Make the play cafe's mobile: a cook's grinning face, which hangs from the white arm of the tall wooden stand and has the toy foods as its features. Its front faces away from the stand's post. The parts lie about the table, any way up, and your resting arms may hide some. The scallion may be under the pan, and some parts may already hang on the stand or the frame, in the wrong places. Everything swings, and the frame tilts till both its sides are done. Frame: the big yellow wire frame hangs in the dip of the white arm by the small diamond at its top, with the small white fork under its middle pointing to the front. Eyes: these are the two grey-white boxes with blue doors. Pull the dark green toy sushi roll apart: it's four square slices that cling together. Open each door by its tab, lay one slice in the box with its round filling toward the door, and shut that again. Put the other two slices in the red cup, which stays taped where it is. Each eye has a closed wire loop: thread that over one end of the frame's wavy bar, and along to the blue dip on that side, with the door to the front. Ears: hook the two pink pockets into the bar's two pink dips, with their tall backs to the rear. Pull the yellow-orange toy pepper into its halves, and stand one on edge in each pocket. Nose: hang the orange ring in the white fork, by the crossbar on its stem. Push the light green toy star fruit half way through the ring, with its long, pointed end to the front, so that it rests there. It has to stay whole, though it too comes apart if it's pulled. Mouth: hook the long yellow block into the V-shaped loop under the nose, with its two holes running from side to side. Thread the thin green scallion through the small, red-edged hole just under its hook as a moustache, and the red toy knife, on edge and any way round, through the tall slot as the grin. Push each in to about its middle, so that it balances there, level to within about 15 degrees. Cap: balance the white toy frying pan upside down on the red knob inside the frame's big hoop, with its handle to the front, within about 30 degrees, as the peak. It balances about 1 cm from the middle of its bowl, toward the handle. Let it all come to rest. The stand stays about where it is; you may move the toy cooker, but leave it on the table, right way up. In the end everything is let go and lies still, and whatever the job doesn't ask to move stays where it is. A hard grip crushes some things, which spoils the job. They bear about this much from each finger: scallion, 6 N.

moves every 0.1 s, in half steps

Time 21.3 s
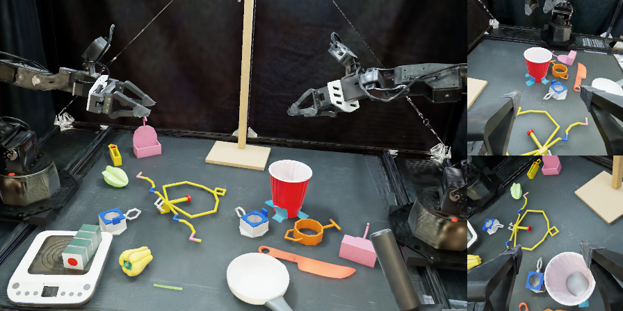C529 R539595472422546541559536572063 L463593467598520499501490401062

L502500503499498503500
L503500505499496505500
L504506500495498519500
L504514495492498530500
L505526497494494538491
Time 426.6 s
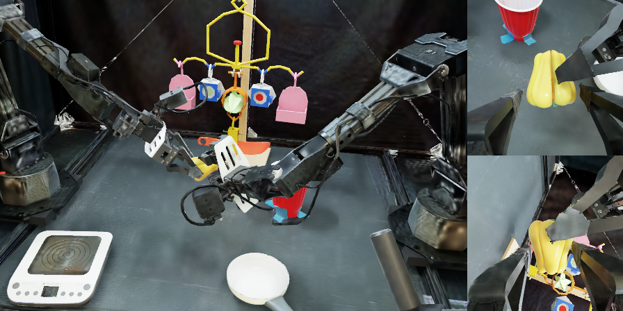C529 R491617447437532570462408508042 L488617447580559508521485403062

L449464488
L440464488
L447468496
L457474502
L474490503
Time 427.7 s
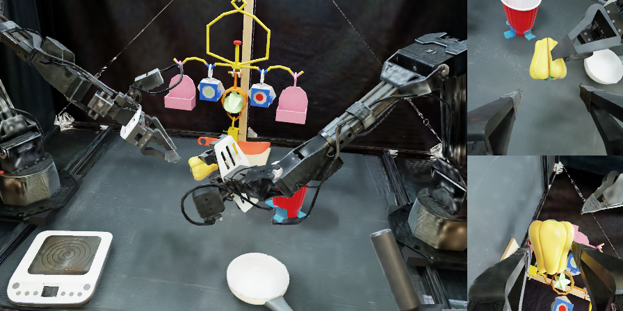C529 R491617447437532570462408508042 L478609446580560506520483403062

hold
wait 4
L501498495512504500500
L504494491521508500500
L502494487531514501500
L502490487536518502500
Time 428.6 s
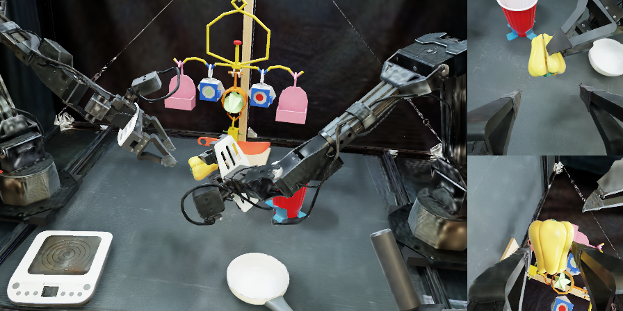C529 R491617447437532571462408508042 L477610445580560509514497401062

R499496498498492497490 L503486485539520503500
R498496497497484490490 L501488486540520502500
R495498496495472484490 L501486486540520502500
R492502493495464480490 L500488484539520503500
R489504493495460480490 L500488484539518503500
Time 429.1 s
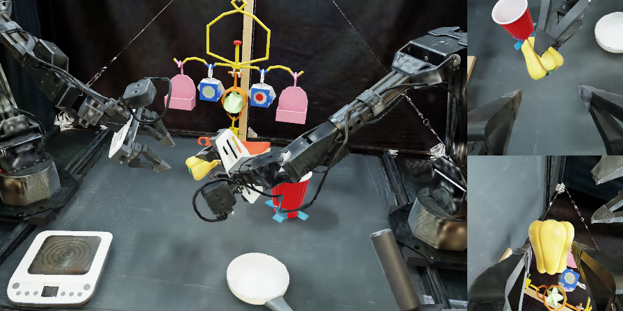C529 R490616446429540558452412502042 L475608442579559515496529404062

R488506491496458481490 L501488486539518503500
R487506489497458483490 L500488484540518502500
R488502486499456487490 L500486484538520501500
R489504485498456489490 L500486484538520501500
R488504484498456489490 L500484484538518501500
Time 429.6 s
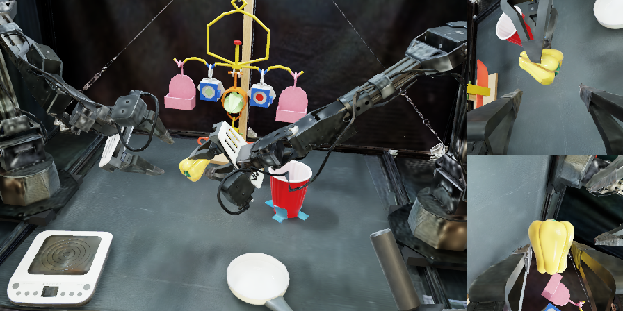C529 R487615443418548532446417485042 L474607440580556520480557420062

R490504483501456490490 L500486484538518501500
R492504482501456490490 L500486484539518500500
R490500483501454495490 L499486487539518500500
R489496481500454496490 L498486485538520501500
R493506483503454494490 L499488482539520503500
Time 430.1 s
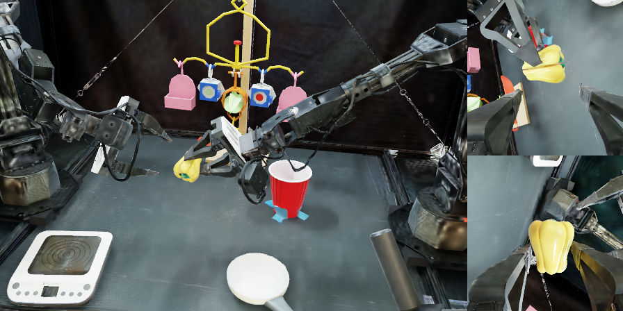C529 R485613439414552504450421464042 L472606437582552524467578446062

R496514481503454494490 L500488484538518501500
R493510481502454496490 L499486482538518501500
R490502483499458498490 L497484483538518501500
R489502481498458501490 L495488484538518501500
R489508481500456500490 L495492487538518501500
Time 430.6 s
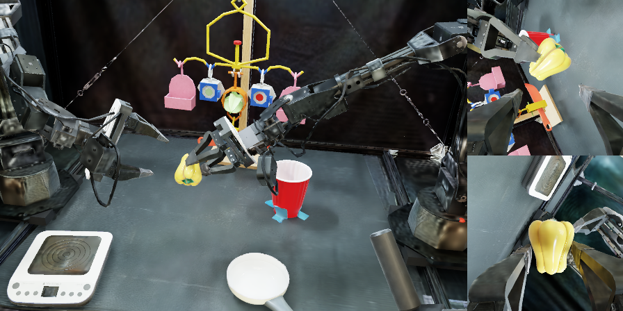C529 R485613436418553478465424445042 L471604434584547526458588479062

R487506482499456503490 L494492485539518503500
R487502485499456505490 L492494486540520502500
R488502484498456508490 L490492487540520502500
R489500485499456510490 L489494485540520502500
R490500487498456513490 L490492487539518503500
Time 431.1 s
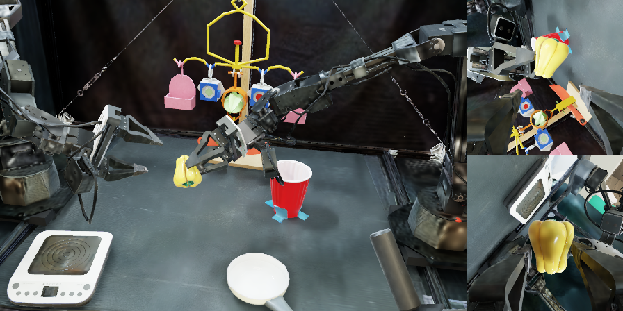C529 R484612432427550453491425435042 L469602430588541526455588515062

R490498487498456513490 L489494485539518503500
R490498490495460512490 L489492488538516501500
R491498492495462512490 L490492487537516500500
R493500495494472510490 L493496492525512499500
R494500494494472510490 L496498493523510500500
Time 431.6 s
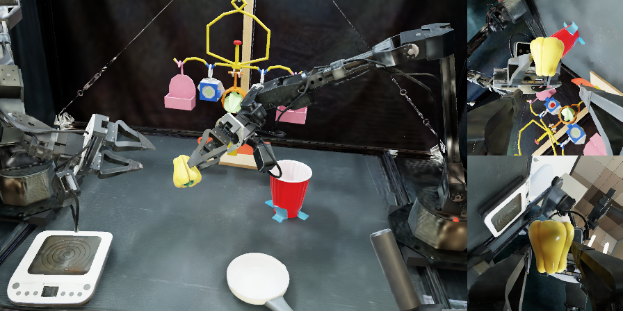C529 R484610430439544434518426435042 L467600428590536525457579543062

R494500494494468513490 L499498494526510501500
R494500494495466515490 L505498497523510500500
R495500496494470513490 L510498501518508499500
R496500498494476510490 L508500502509504499500
R495502499493482508490 L505502504
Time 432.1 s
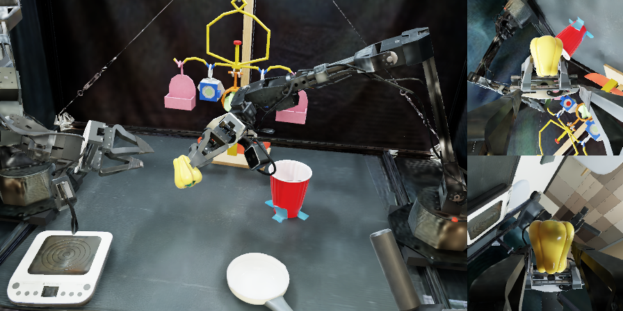C529 R484609428451538421538428442042 L467600426592533522460572557062

R494502501494490506490 L504502507
R494502501494496501490 L504502507
R492502502 L504502507
R492502502 L504502507
R494504501 L502502503
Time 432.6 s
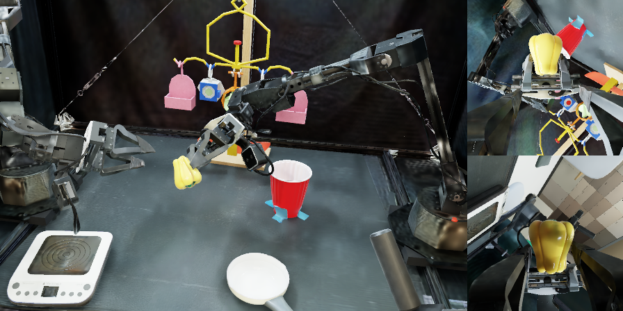C529 R484610428454537419541428444042 L468600427591533523460572557062

R495500503
R497498502
hold
hold
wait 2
L517506506500502500500
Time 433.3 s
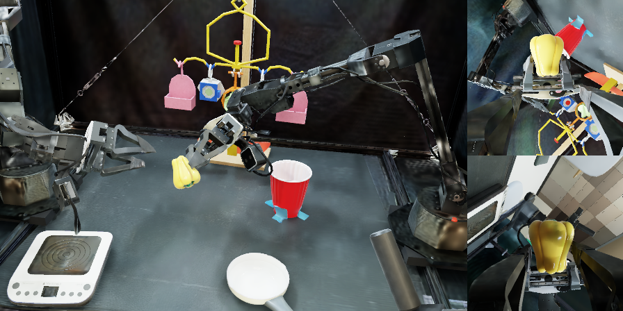C529 R483610428453535419541427445042 L468600427592533523460572556062

L536512514501506502500
L530510512
L530510512
L529510506501506502500
L526510506
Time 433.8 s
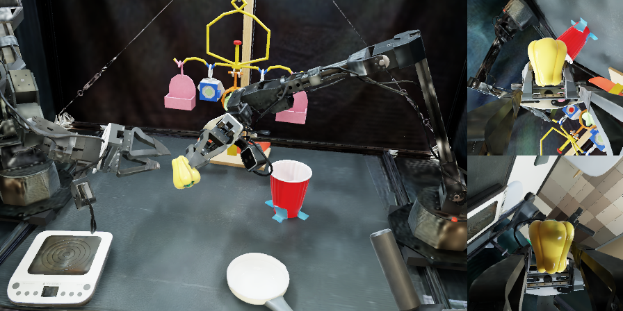C529 R483610428453535419541427445042 L475602429592534520461572558062

L524506505
L520504502
L519502501
L518500499
L517500497
